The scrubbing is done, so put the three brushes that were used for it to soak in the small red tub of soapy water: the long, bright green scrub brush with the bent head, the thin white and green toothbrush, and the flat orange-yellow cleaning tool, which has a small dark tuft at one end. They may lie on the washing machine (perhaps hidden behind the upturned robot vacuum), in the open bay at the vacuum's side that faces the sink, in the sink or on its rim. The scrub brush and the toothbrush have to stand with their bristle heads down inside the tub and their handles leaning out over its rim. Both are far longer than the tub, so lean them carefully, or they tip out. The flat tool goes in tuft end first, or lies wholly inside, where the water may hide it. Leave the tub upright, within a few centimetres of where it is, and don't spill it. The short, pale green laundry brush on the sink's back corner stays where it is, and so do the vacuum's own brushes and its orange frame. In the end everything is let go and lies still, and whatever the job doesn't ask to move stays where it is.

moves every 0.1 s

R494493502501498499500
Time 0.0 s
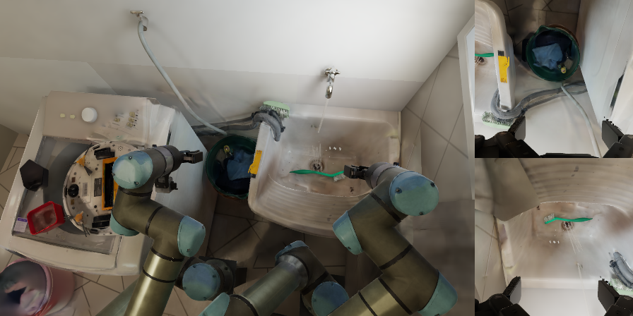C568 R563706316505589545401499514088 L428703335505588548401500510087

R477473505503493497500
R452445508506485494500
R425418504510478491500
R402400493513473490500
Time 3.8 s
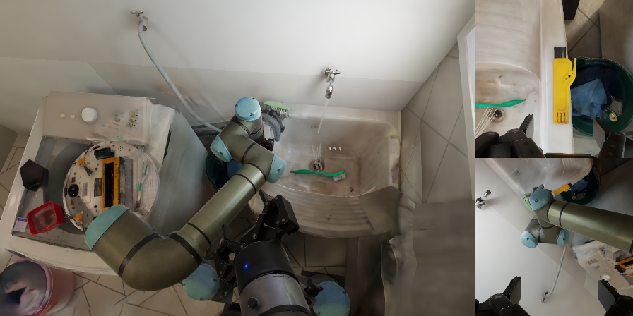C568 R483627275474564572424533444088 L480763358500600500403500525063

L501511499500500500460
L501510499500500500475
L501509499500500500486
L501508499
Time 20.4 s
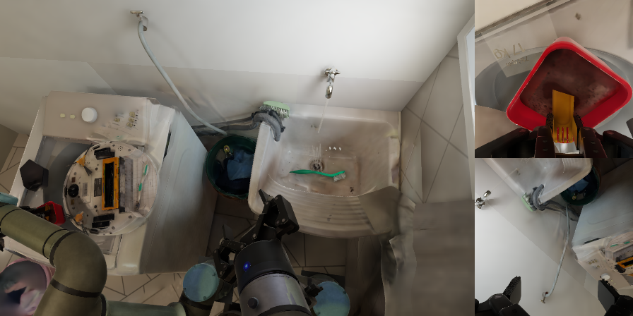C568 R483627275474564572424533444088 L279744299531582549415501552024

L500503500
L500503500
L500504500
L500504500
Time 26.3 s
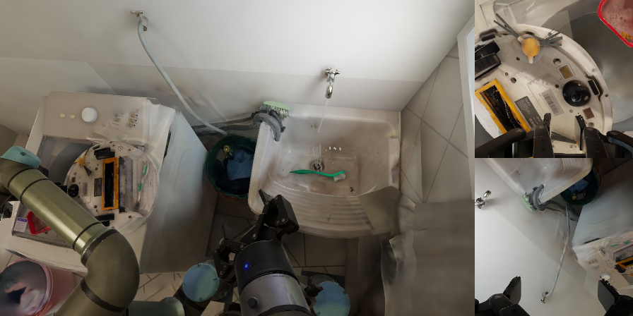C568 R483627275474564572424533444088 L318715315526593525410515540030

L581501511487492507500
L579505503488490509500
L574508497490490510500
L567512492492489511500
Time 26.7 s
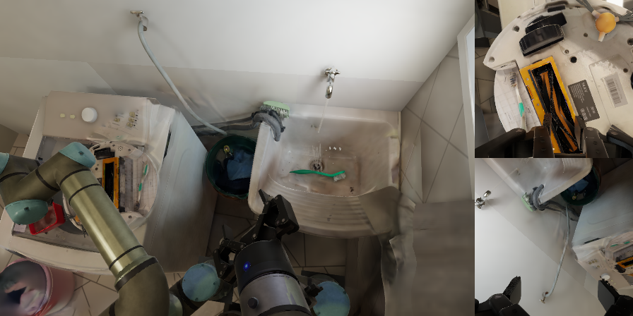C568 R483627275474564572424533444088 L346718316514598513404510527030

L559514489495490511500
L552516486497489511500
L543517486498490510500
L535517486500491509500
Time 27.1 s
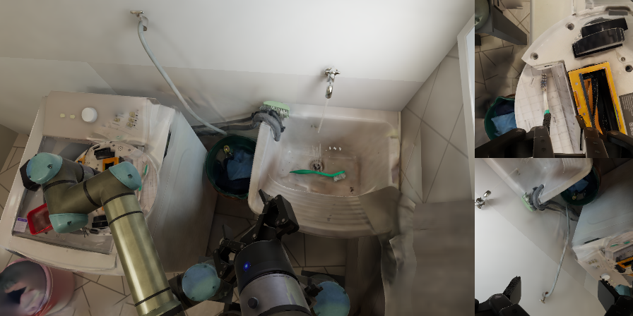C568 R483627275474564572424533444088 L364724312499600509401498514030

L528516487501493508500
L521514489502494506500
L515511492501495505500
L508508495501497503500
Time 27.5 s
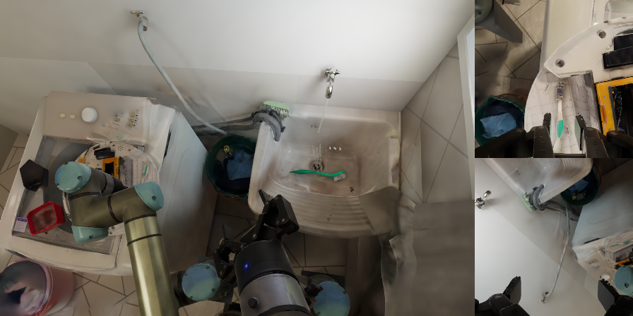C568 R483627275474564572424533444088 L371728308492599510401491507030

L504503498
hold
hold
hold
hold
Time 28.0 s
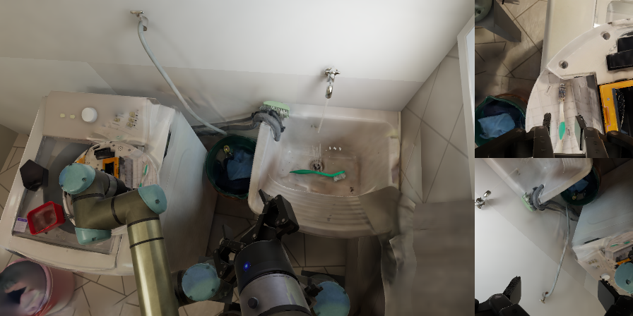C568 R483627275474564572424533444088 L372729308490599510401490506030

L499506501500499500485
L499512502500499499485
L498517503500499499486
L499513502
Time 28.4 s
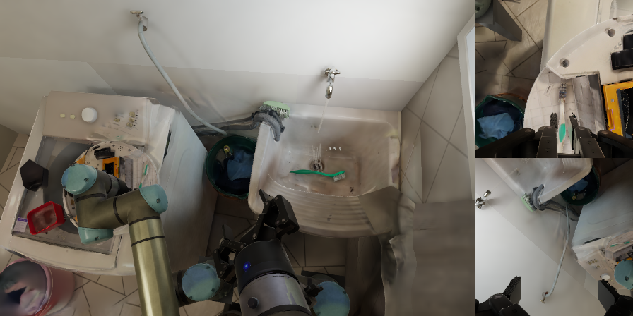C568 R483627275474564572424533444088 L371732309491599510401490505015

L498512503
L499512503
L498514503
L499513502
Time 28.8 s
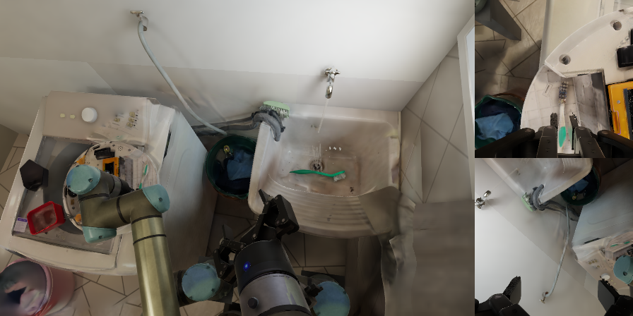C568 R483627275474564572424533444088 L371737310491599510401490505015

L499509501
L499508501500499499500
L499508501
L499510502
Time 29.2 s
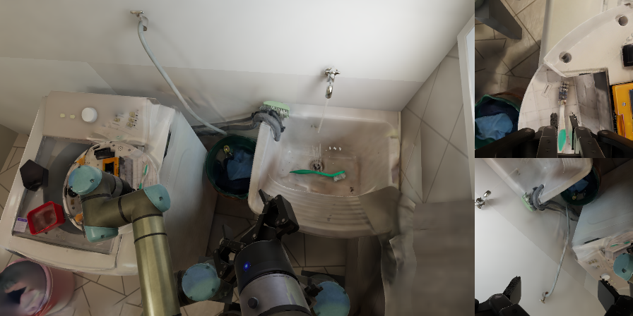C568 R483627275474564572424533444088 L370739310492599510401491505015

L499509501
L499508501
L499507501
L500506501
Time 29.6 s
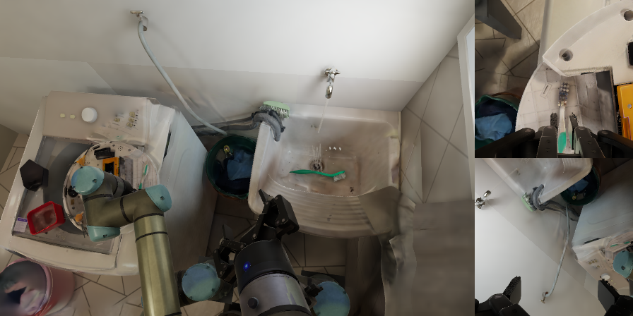C568 R483627275474564572424533444088 L370742311492599510401491504015

L500506500
L500506500
L499506500
L499505501
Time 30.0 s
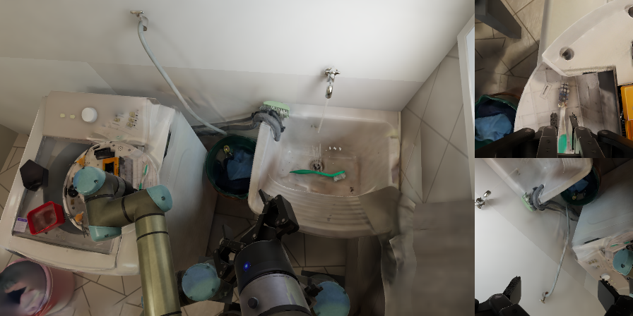C568 R483627275474564572424533444088 L370744311492599510401491504015

L500504500
L500503500
L500503500
L500503500
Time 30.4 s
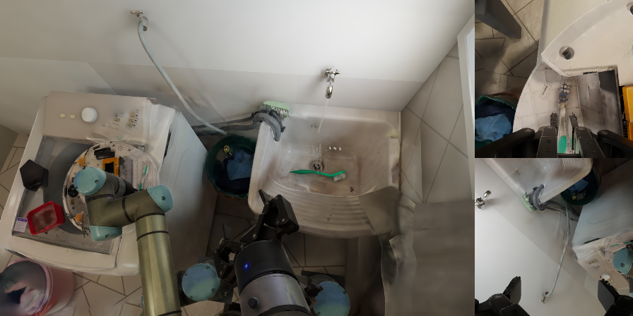C568 R483627275474564572424533444088 L370745311492599510401491504015

L500504500
L500504500
L500504500
L500504500
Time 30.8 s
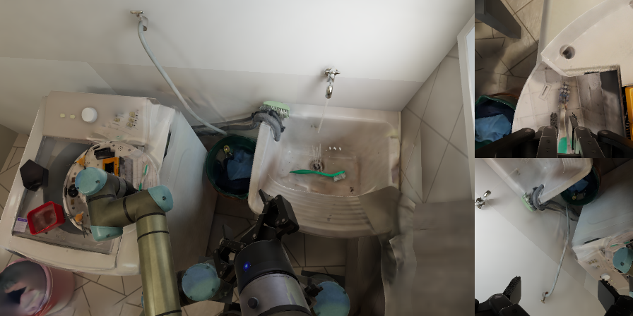C568 R483627275474564572424533444088 L370746311492599510401491504015

L500504500
L500504500
L500504500
L500503500
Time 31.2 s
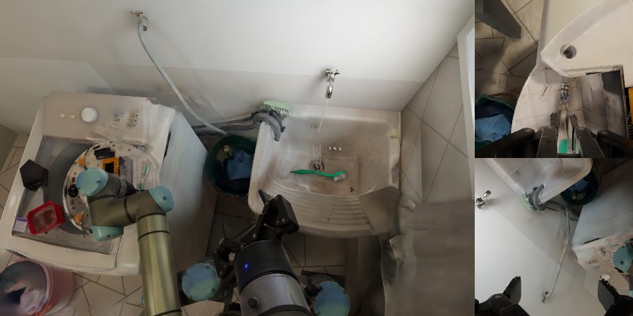C568 R483627275474564572424533444088 L370747311492599510401491504015

L500502500
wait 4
L499501500
L500501500
L500502500
hold
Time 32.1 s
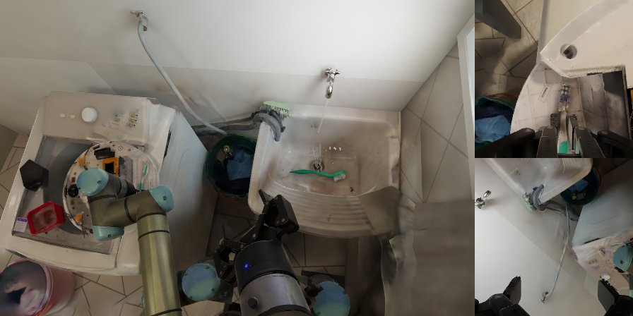C568 R483627275474564572424533444088 L370747311492599510400491504015

hold
hold
hold
hold
hold
L500501500
hold
hold
hold
hold
hold
L500501500
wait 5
L500501500
hold
hold
hold
hold
L500501500
L500502500
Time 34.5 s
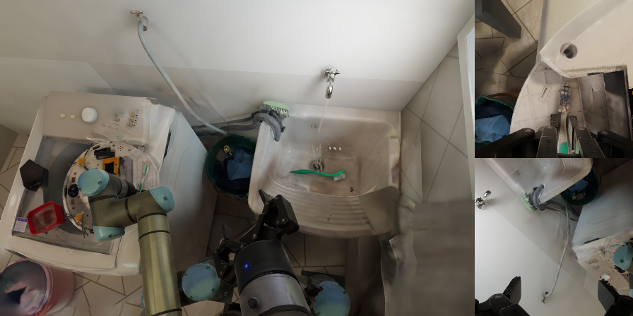C568 R483627275474564572424533444088 L370748311492599511400491504015

hold
hold
L500500500
L500500500
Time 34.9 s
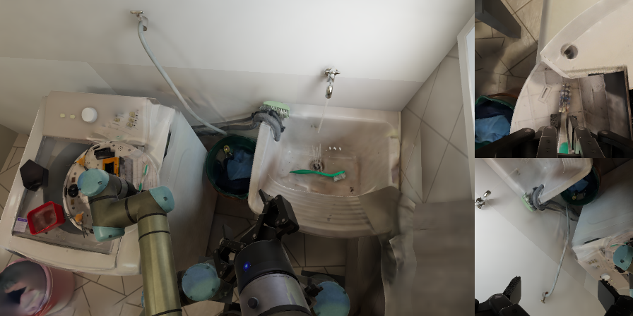C568 R483627275474564572424533444088 L370748311492599510400491504015

hold
L500494500
L500494500
L500495500
hold
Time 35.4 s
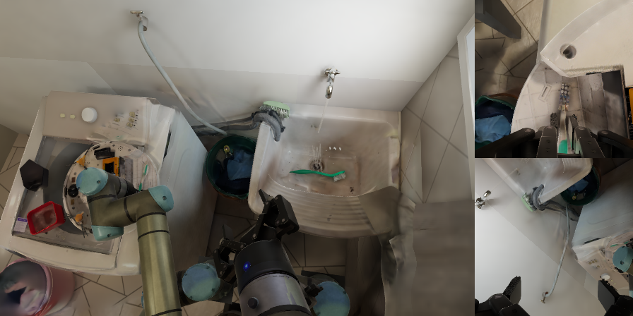C568 R483627275474564572424533444088 L370747311492599510400491504015

hold
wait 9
L500500500500500500484
L500500500500500500484
L500500500500500500485
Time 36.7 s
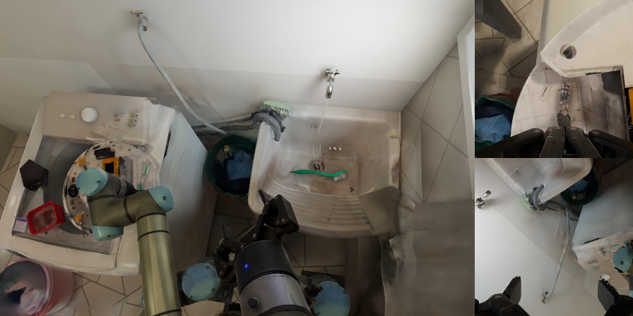C568 R483627275474564572424533444088 L370747311492599510400491504000

hold
hold
hold
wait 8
L500500500500500500516
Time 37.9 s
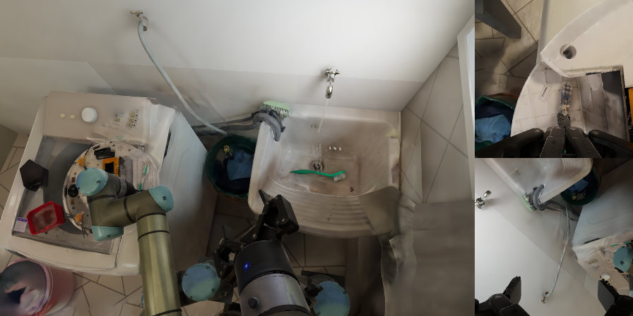C568 R483627275474564572424533444088 L370747311492599510400491504000

L500500500500500500516
L500500500500500500515
hold
hold
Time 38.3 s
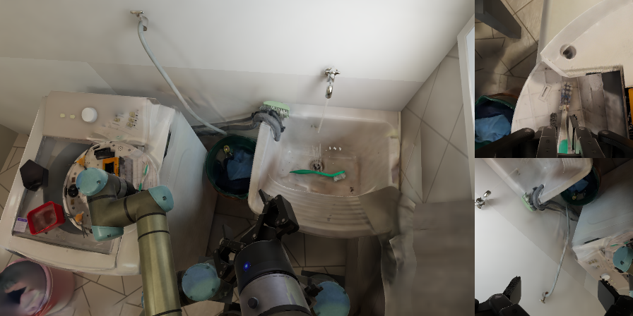C568 R483627275474564572424533444088 L370747311492599510400491504016

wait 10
L500498503500504499505
L500496506500508497505
L500495509500507497505
L500497508500503499500
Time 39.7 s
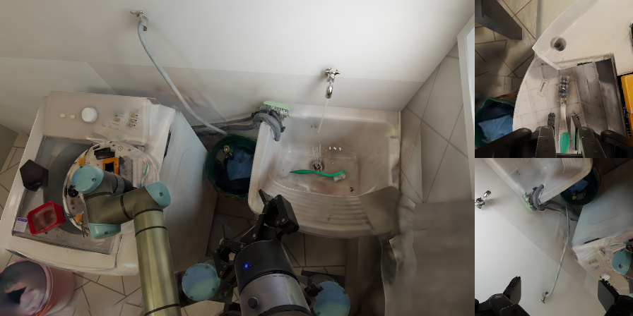C568 R483627275474564572424533444088 L370746313495599511401494511021

L500498507
L500498507
L500498507
L500499506
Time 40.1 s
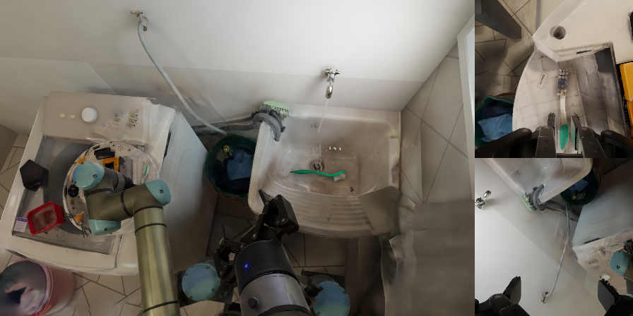C568 R483627275474564572424533444088 L370745315495599511401493511021

L500500505
L500500505
L500500505
L500499504
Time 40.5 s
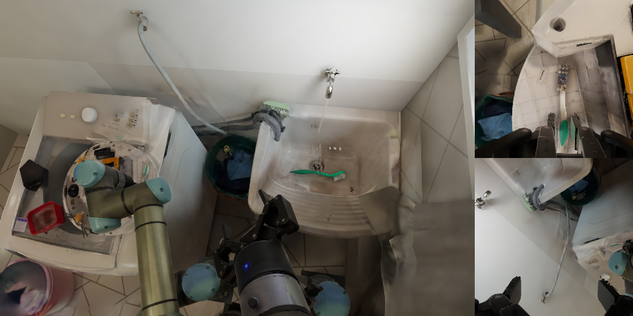C568 R483627275474564572424533444088 L370745317495599511401493511021

L500500504
L500500504
L499500504
L499499503
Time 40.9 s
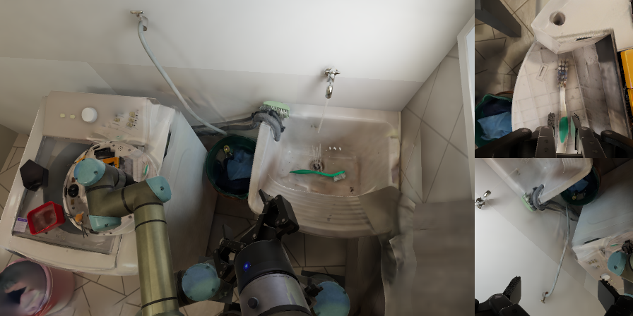C568 R483627275474564572424533444088 L370745318495599511401493511021

L500500503
L500500503
L500500503
L499501502
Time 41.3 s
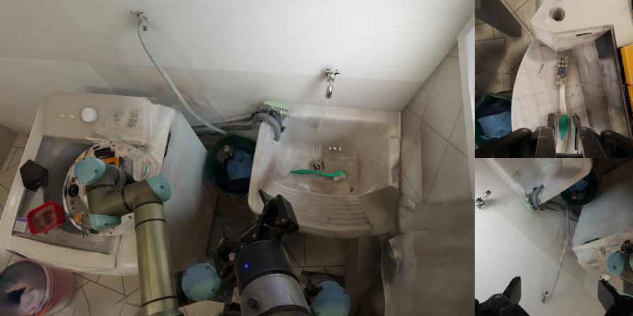C568 R483627275474564572424533444088 L370745319495599511401493511021

L500501502
L500502503
L500502502
L500503501
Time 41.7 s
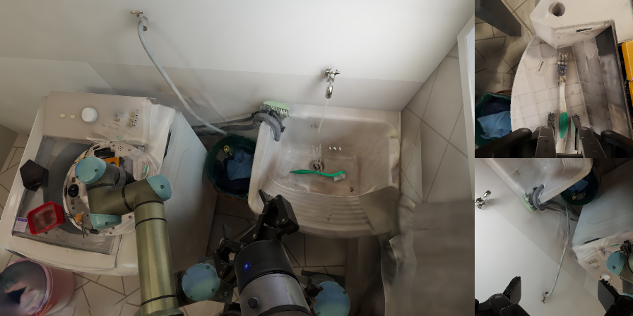C568 R483627275474564572424533444088 L370746319495599511401493511021

L500502500
hold
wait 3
L500501500
L500501500
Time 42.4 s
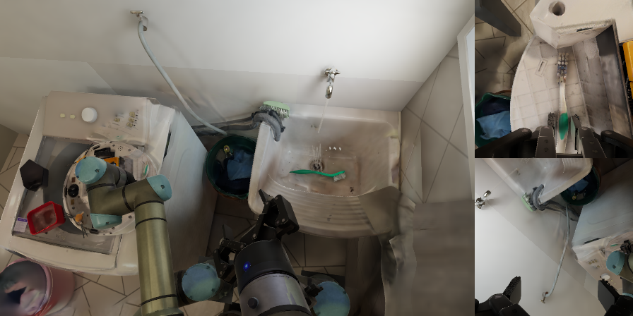C568 R483627275474564572424533444088 L370746319494599511401493511021

L500501500500500500479
L500501500500500500479
L500501500500500500480
L500501500500500500489
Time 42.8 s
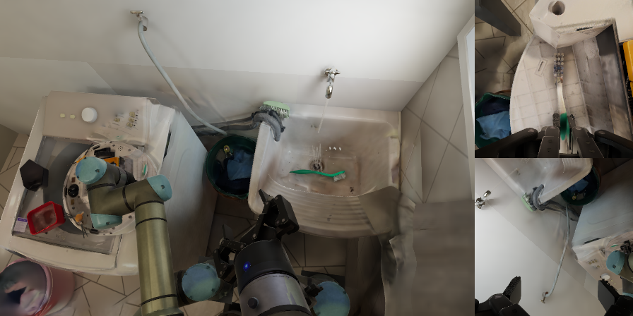C568 R483627275474564572424533444088 L370746319494599511401493511010

L500500500500500500490
L500500500500500500490
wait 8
L500494499
L500488499
L500489499
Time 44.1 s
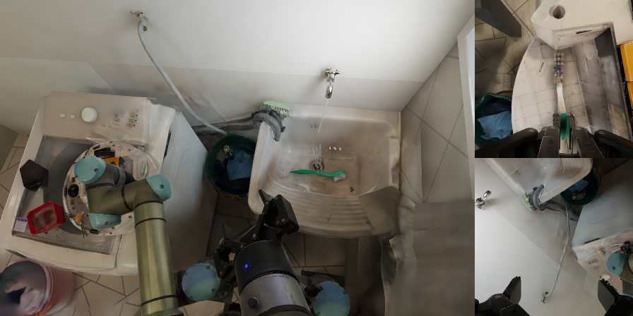C568 R483627275474564572424533444088 L370744319495599511401493511010

L500488499
L501487499
L501482499
L501485500
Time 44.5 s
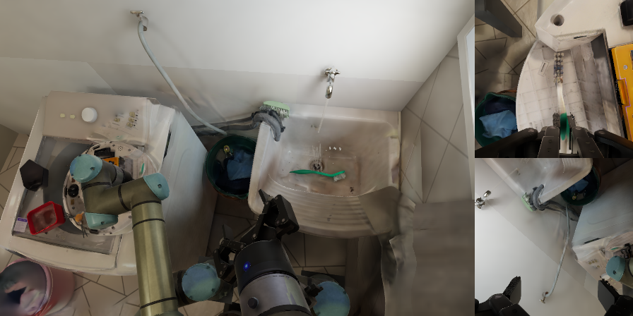C568 R483627275474564572424533444088 L370741319495599511401493511010

L500485500
L500484500
L499481500
L500482500
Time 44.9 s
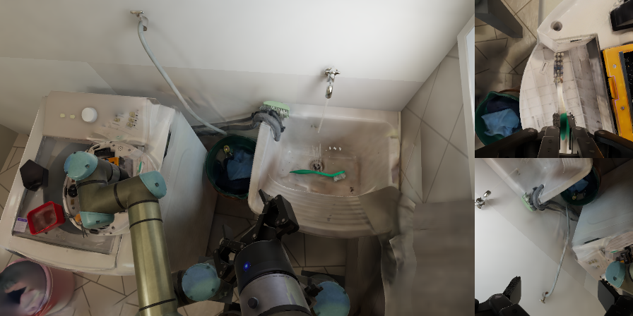C568 R483627275474564572424533444088 L371735319495599511401493511010

L500482500
L500482500
L499481500
L499482500
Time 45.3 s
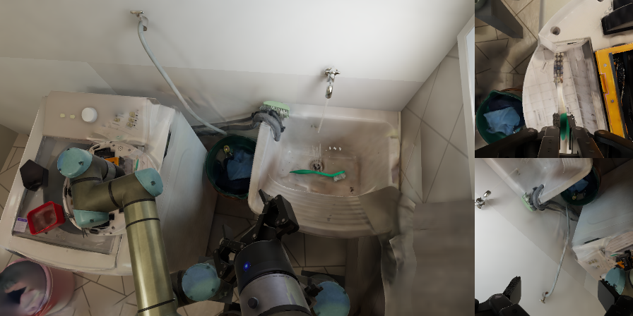C568 R483627275474564572424533444088 L370729319495599511401493511010

L499488500
L500494500
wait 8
L499499501
L496497501499502499490
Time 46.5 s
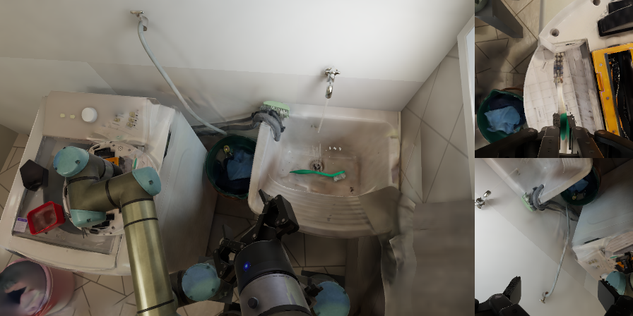C568 R483627275474564572424533444088 L370726319494599511401493512010

L491495502499505498490
L485492503498508497490
L481490504499510497490
L476488504498512497490
